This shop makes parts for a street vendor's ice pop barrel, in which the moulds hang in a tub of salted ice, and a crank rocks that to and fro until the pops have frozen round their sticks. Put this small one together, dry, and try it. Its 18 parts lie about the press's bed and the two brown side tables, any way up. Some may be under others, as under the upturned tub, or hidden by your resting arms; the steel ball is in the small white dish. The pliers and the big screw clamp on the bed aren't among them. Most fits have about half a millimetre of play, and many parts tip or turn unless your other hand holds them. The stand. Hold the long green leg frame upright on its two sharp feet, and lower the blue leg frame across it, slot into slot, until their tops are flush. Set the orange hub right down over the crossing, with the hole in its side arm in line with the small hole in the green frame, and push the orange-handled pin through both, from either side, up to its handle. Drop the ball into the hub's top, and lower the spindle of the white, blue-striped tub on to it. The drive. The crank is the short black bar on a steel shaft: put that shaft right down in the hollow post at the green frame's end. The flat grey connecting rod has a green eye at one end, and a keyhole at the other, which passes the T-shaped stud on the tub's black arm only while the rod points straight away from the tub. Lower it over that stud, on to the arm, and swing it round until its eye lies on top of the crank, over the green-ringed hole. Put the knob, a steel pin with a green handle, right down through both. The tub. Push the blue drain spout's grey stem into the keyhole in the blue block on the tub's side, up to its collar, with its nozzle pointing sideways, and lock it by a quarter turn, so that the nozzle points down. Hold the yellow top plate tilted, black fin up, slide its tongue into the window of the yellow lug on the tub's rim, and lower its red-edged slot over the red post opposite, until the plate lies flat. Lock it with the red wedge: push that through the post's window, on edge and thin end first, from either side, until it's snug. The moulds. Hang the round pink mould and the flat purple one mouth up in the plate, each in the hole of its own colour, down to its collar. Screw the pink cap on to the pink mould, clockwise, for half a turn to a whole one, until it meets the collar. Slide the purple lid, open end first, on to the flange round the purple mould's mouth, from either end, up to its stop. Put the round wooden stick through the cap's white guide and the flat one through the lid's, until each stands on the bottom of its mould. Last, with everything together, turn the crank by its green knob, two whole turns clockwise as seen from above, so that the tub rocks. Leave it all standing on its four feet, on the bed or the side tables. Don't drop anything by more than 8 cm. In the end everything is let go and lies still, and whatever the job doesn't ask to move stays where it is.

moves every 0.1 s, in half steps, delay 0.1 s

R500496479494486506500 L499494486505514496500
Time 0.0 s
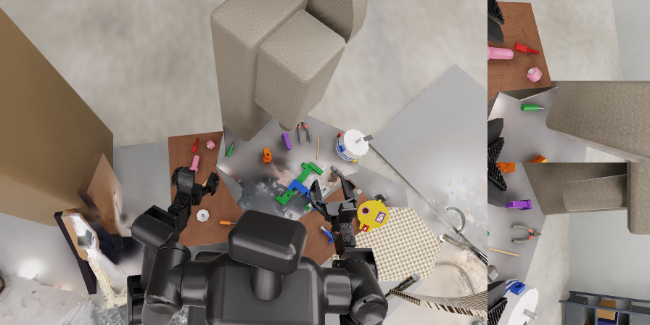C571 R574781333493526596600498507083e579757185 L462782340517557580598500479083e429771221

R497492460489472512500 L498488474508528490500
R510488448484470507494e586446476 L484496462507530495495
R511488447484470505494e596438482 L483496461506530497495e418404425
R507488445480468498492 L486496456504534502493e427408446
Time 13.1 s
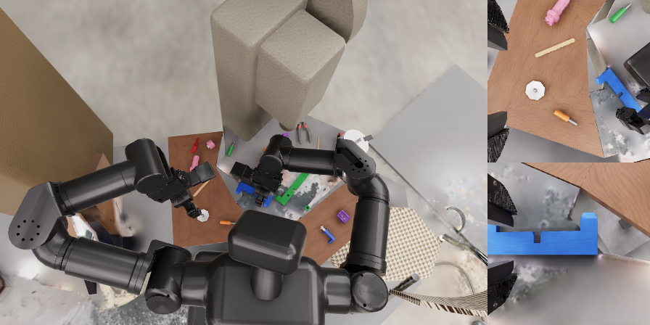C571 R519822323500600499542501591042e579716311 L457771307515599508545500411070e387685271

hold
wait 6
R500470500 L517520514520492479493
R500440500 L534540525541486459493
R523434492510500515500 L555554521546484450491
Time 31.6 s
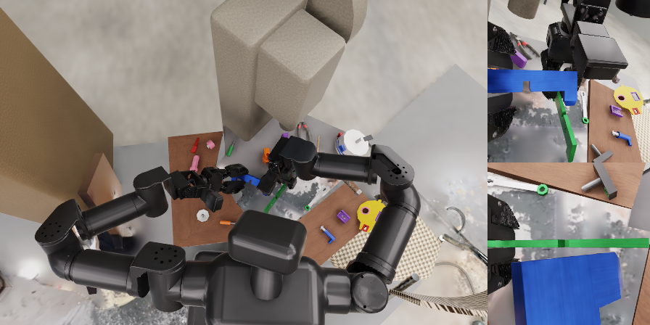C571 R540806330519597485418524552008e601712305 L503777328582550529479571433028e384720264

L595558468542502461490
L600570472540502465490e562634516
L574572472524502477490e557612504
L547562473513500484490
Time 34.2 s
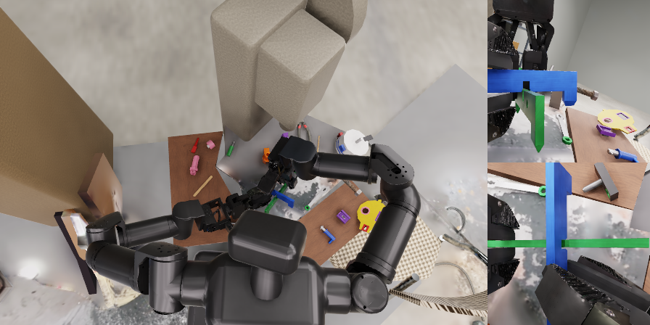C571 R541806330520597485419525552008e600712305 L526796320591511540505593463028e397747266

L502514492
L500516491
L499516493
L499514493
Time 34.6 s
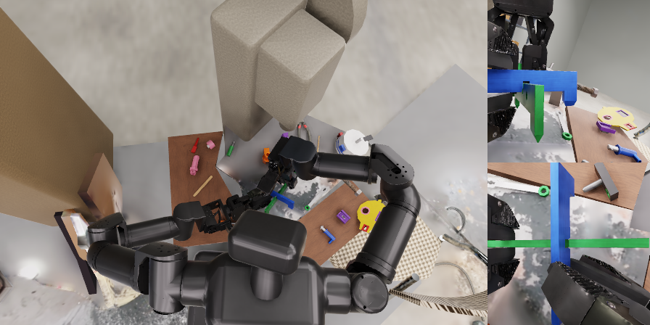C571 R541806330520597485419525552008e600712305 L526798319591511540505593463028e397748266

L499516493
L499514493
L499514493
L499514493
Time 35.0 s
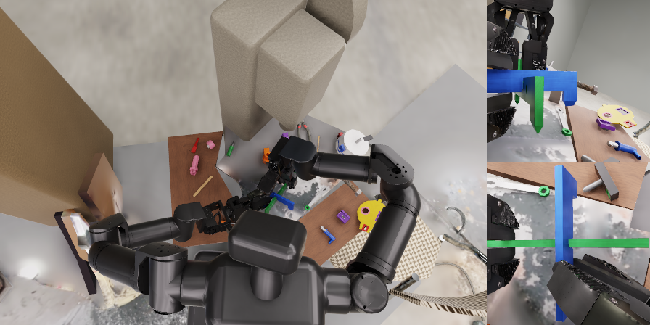C571 R541806330520597485419525552008e600712305 L526800318591511540505593463028e398749266

L499514493
L498510495
L499506497
L499504497
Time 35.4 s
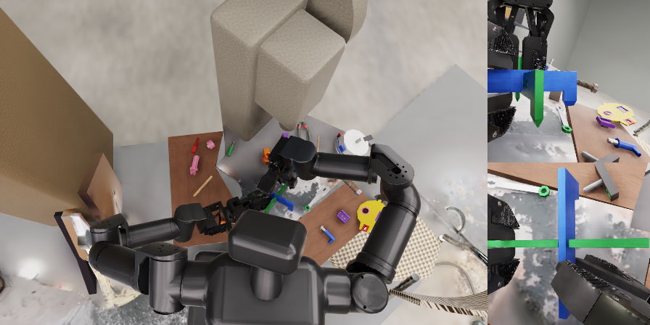C571 R541806330520597485419525552008e600712305 L526801318591512540504593463028e398750266

L499504497
L499504497
L499504497
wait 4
L500500500502500501517
L500500500502500501517
L500500500500500500515
L497502501499500502507
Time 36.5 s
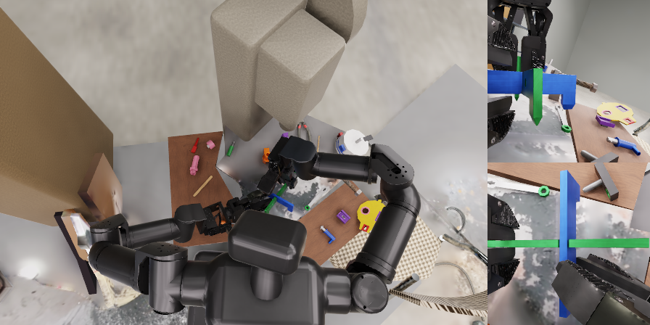C571 R541806330520597485419525552008e600712305 L526801318591511540504593463039e398750266

hold
hold
hold
hold
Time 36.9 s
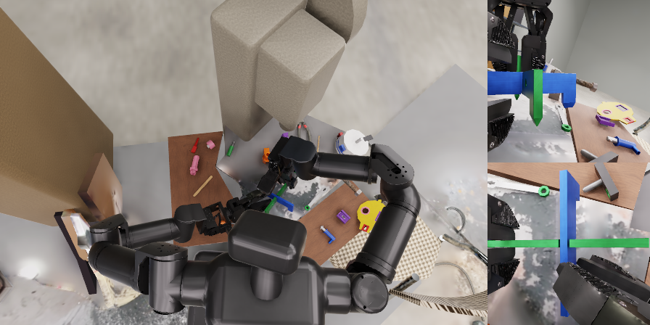C571 R541806330520597485419525552008e600712305 L526801317591512539504593463043e398749265

L485498494
L472496489
L473498487
L480498487
L483498489
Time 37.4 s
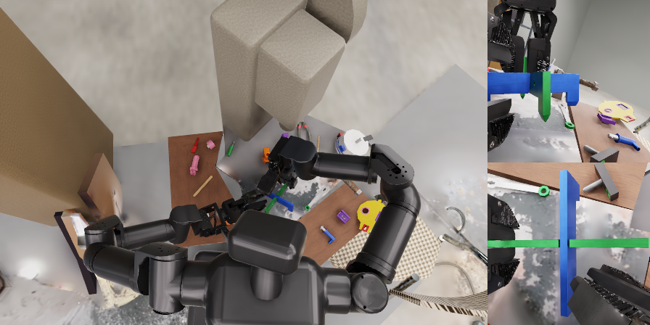C571 R541806330520597485419525552008e600712305 L521801316591512540504593463043e395746264

L485498490
L488498489
L488498489
L488500489
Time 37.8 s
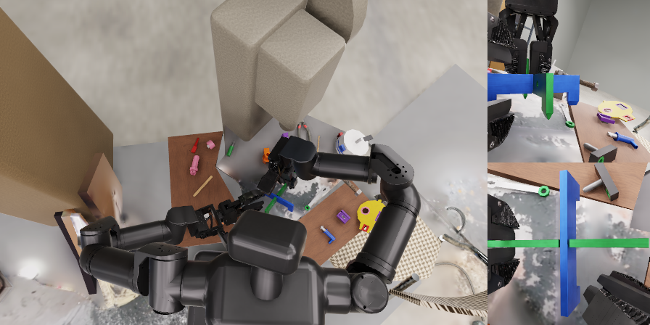C571 R541806330520597485419525552008e600712305 L518800315591512540504593463043e393744263

L490500490
L491500491
L497500494
L500500496
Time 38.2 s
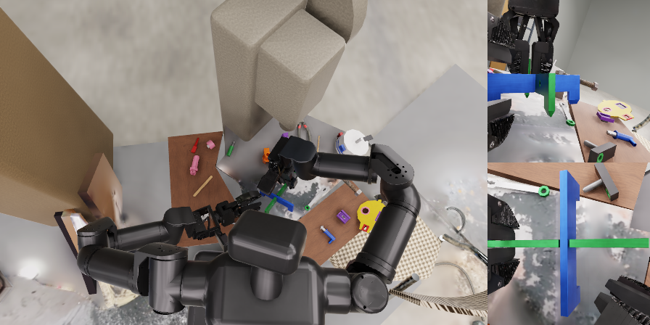C571 R541806330520597485419525552008e600712305 L516800314591512540504593463043e392743262

L501500494
L501500494
L500500496
hold
hold
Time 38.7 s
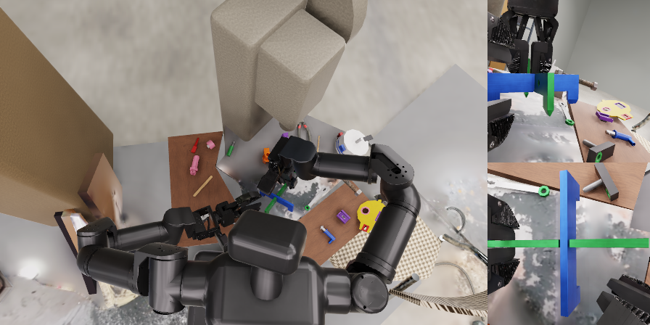C571 R541806330520597485419525552008e600712305 L516800314591512540504593463043e391742262

hold
R484502500507492504493 L470502500473498503500
R466502500515482506493 L440502501446494507500
R458502493517478507493 L414498512438492509508
R458500493517476507493 L407496511438494509508
R460500494518478505493 L402498512438494509509
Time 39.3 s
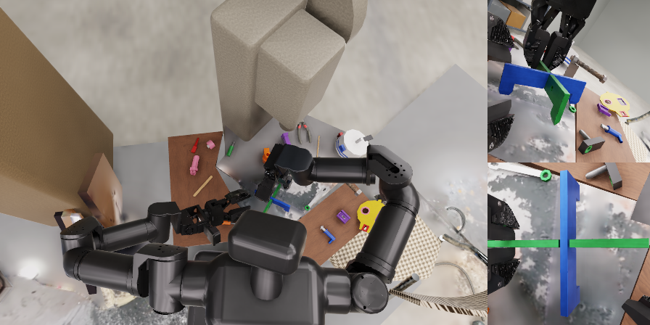C571 R534807330517599497412516544008e599711305 L504802312589531534501572431046e386731260

R460502494519478506493 L399496513438494509506
R458502493518476508493 L398500515438492509505
R461502492517478507493 L400502516438492509500
R462502495518478505493 L411504513438494509500
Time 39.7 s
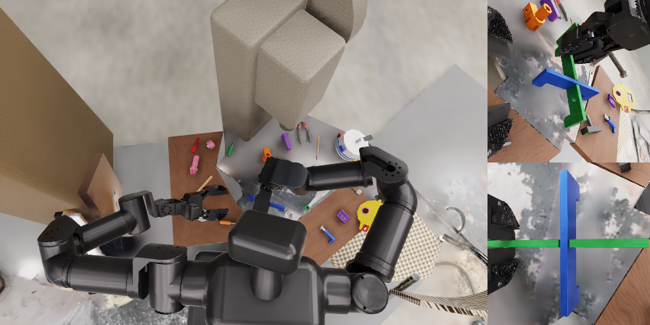C571 R526807329511599513405506531008e597711306 L484802312585550517501532405054e381718256

R462502495518478505493 L418504517440492510500
R473512495513486505493 L456500514467494507500
R484522496507492504493 L486496513492498502500
R495520497e489500503 L501496503
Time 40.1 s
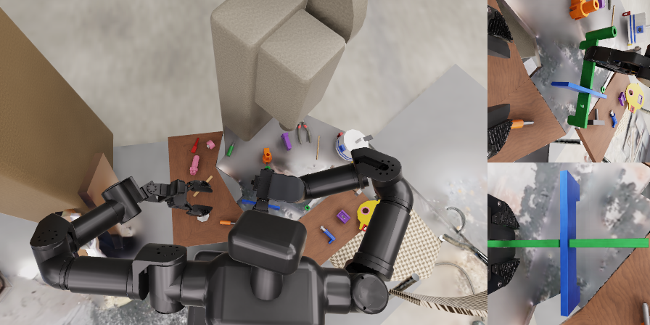C571 R519808329504597525402500519008e594711307 L471804314582558503503500400055e381715256

R499510497e492496502 L500496504
R503500506 L500498504
R502498505 L500498504
R502500505
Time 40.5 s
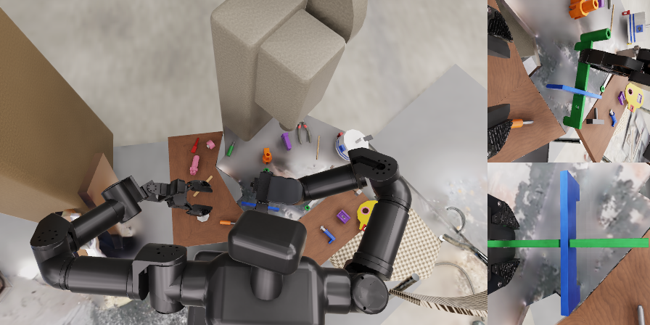C571 R518810328504597525402500517008e593711308 L471803314582557502503499400055e381715256

R502500505
R503500504
hold
hold
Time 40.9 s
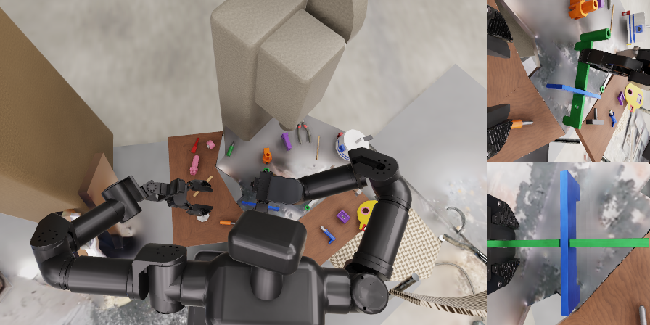C571 R519810328504597525402500518008e593711308 L471803314582557502503499400055e381715256

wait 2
R500506500
R499512502
R500512500
R499512497496500500493
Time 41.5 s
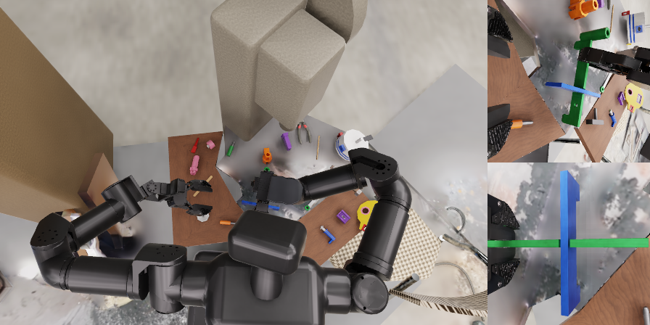C571 R519811329504597526402499518008e593712308 L471803314582557502503499400055e381715256

R499516497
R496512498
R496510498
R497514496
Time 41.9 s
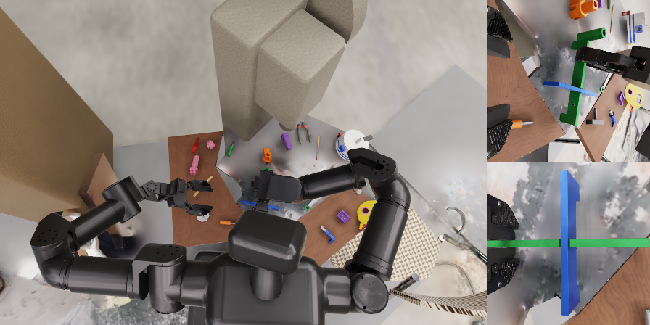C571 R519813329504597524402499518008e593712308 L471803314582557502503499400055e381715256

R499514497
R498514495
R498508495
R498506495
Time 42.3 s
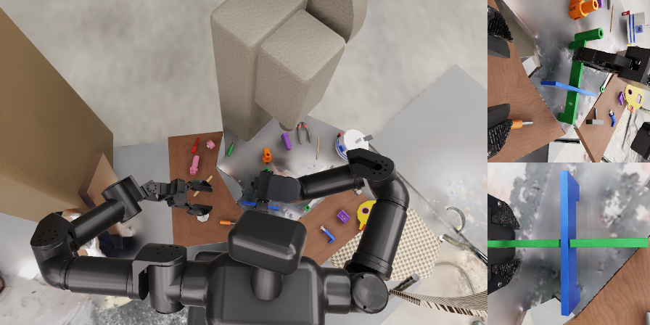C571 R519814330504597524402499518008e593713308 L471803314582557502503499400055e381715256

R498504495
R498504495
R498504495
R498504495
R500504496
R501504498
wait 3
R501502498498500499517
R501502498498500499517
R501502498498500499515
R501500498500500500507
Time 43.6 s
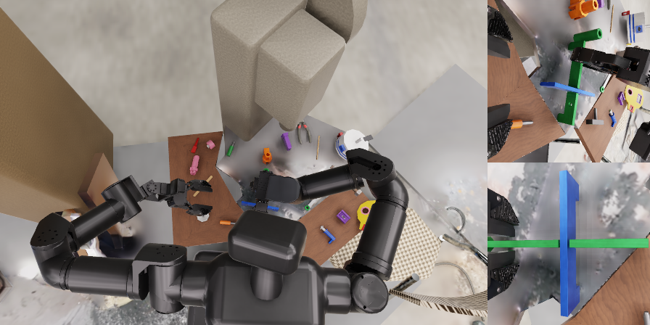C571 R519815329504597524402500518019e592714308 L471803314582557502503499400055e381715256

hold
hold
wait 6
R498474495
R498448487
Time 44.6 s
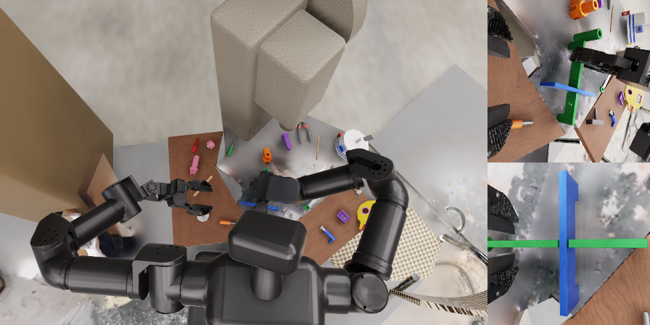C571 R519814328504597523402500518024e593713308 L471803314582557502503499400055e381715256

R494422511502510501505
R497412530502520501505
R500422566504530502512
R502440588504538500510
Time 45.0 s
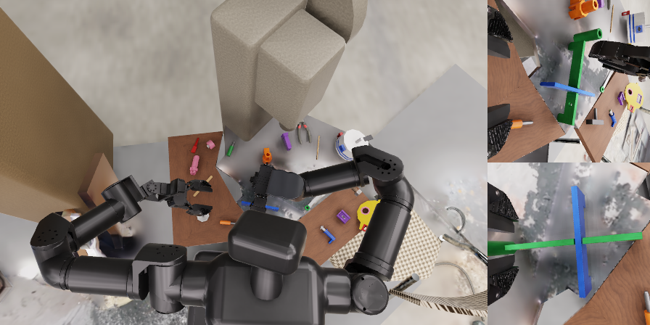C571 R519801331507597522404501528028e593708308 L471803314582557502503499400055e381715256

R507470604505544498514
R503490607504542500510
R508524598503544499508
R509546592503546499500
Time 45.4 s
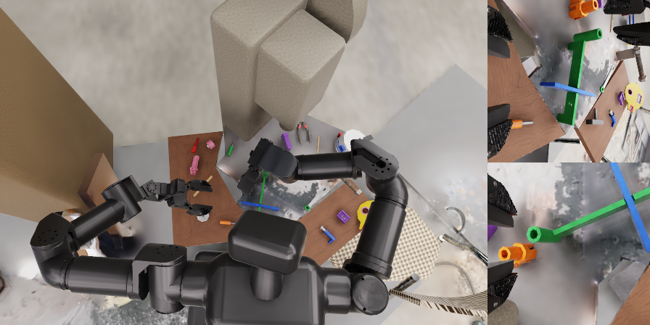C571 R521797350514597521416500555041e588708310 L471803314582557502503499400055e381715256

R505536549500528500500
R501512519502510501500
R495498504
R496498503
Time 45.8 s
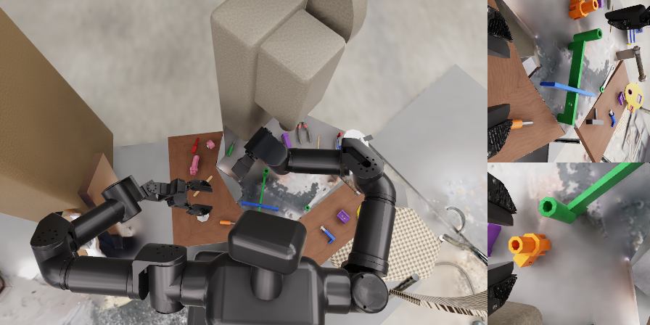C571 R522802358518597519426500568044e582712311 L471803314582557502503499400055e381715256

R496498500
R496498500
R497498501
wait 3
R503516504
R505530507
R511536506
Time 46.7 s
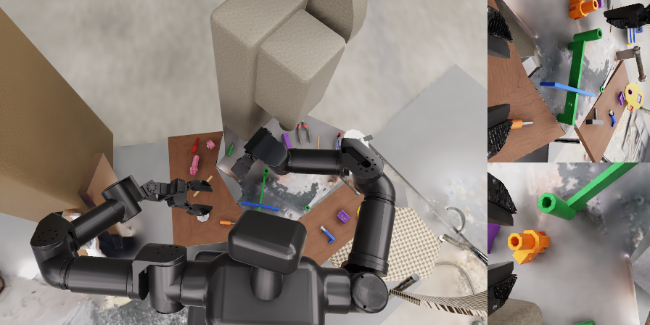C571 R521803359517597520426499567044e582713311 L471803314582557502503499400055e381715256

R510526503
R508520502
R507520504
R508520502
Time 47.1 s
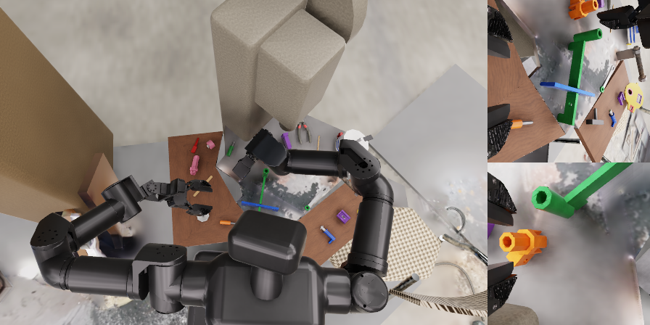C571 R522808360517597520426499567044e582716311 L471803314582557502503499400055e381715256

R506518501
R505516503
R505518503
R508516502e502520496
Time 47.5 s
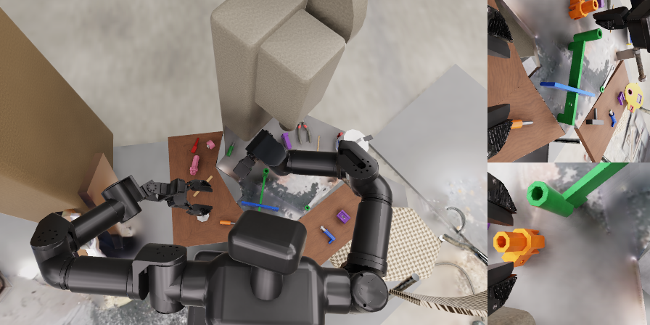C571 R523811361517597520426499567044e581717310 L471803314582557502503499400055e381715256

R507512499e502518496
R505506498
R504500500498500499460
R504500500498500499460
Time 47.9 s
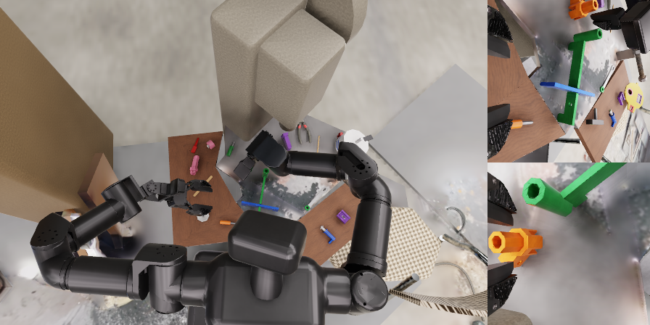C571 R523813361517597520426499567040e582719310 L471803314582557502503499400055e381715256

R504500500498502499465
R504500502498502499477
R502500501500500500477
R500500500500500500477
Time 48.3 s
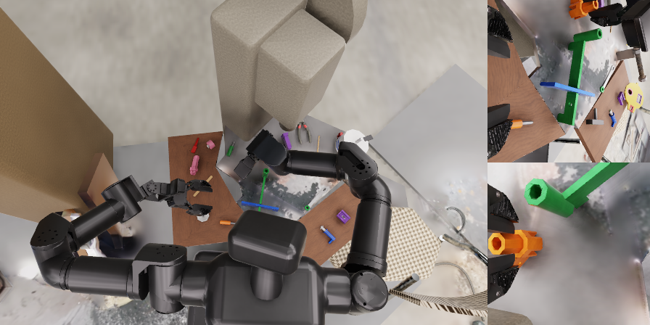C571 R524813361518597519426500567024e582719310 L471803314582557502503499400055e381715256

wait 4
R495472497500494500490
R489442496500488500490
R462440490502464501490
R440456481502442501490
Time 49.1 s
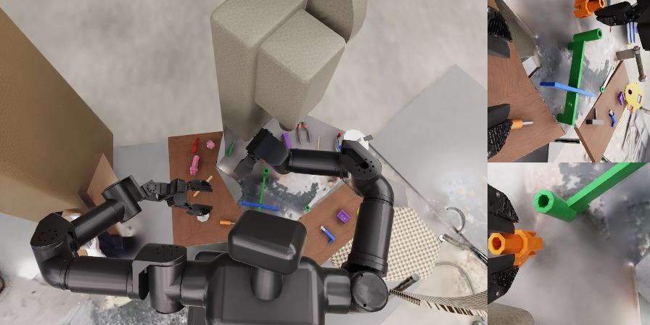C571 R522806360516597520421501562024e583716310 L471803314582557502503499400055e381715256

R438472468500430500490
R443476466500430500490
R449478463500430500490
R455478462503430499490
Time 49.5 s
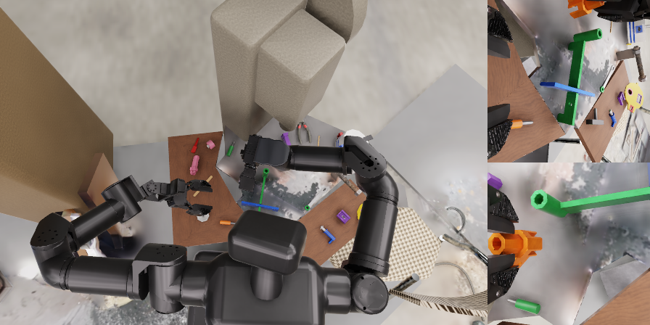C571 R509801353505597525402500518024e583709311 L471803314582557502503499400055e381715256

R461480458503430499490
R466484454500430500490
R473486453498430499490
R479486452501430498490
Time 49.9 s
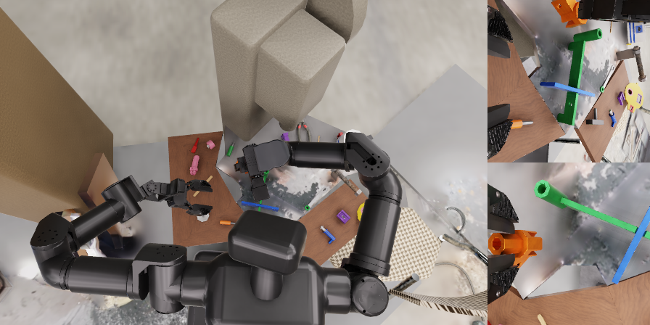C571 R501797344491597524405500467024e583702311 L471803314582557502503499400055e381715256

R487488454501432498490
R491490450500430500490
R498492449500430500490
R501490448500432500490
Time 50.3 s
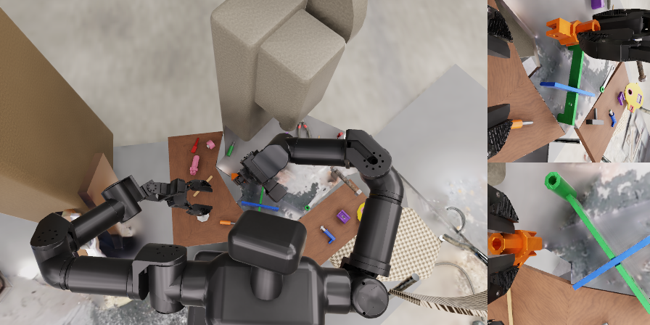C571 R498796334481597517434500425024e581697311 L471803314582557502503499400055e381715256

R507490449500432500490
R513492448500430500490
R522492448498430499490
R525494445498430499490
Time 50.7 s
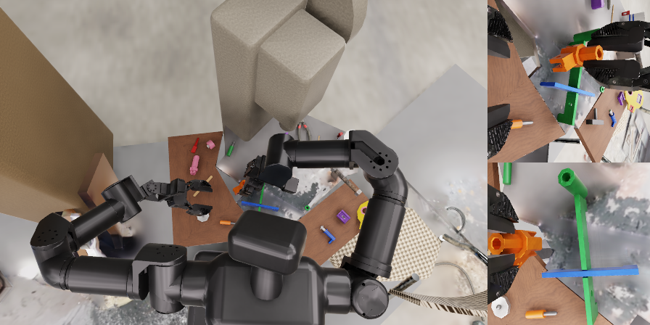C571 R500795325475597506478500402024e584693310 L471803314582557502503499400055e381715256

R535494449500432500490
R542498448500432500490
R552500451499432497490
R558500452499430497490
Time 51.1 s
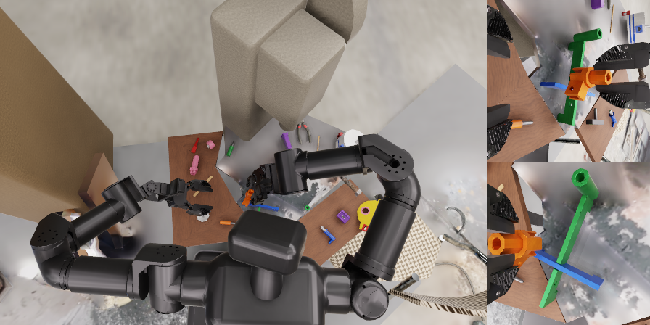C571 R507794316475596494528501404024e590689308 L471803314582557502503499400055e381715256

R549518465498450499490
R536534476496472498490
R518526485496488498490
R507510492
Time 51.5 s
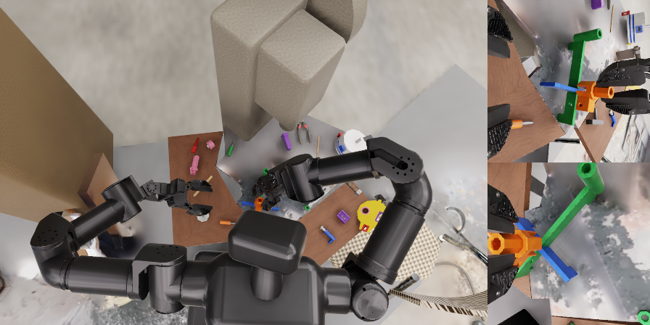C571 R515797310478597486556500417024e595686305 L471803314582557502503499400055e381715256

hold
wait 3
R500506500
R502512501503500499490
R502514501
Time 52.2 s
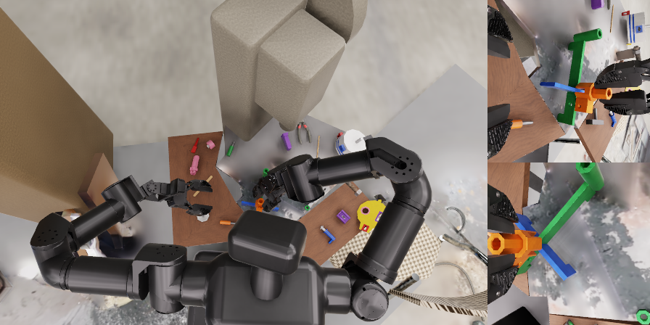C571 R515799310479597485557500418024e595687305 L471803314582557502503499400055e381715256

R503512499
R501510498
R500508500
R500510500
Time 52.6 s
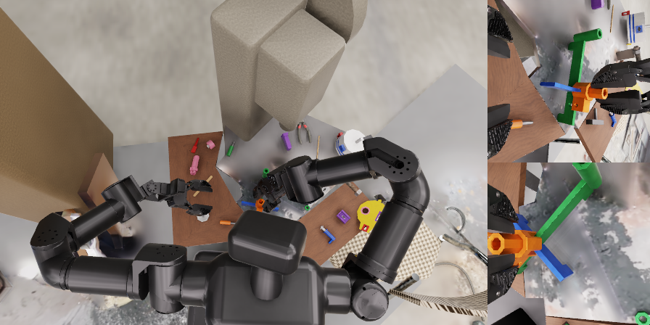C571 R515801310479597486557500418024e594688306 L471803314582557502503499400055e381715256

R500512500
R500514500
R500514500
R500516500
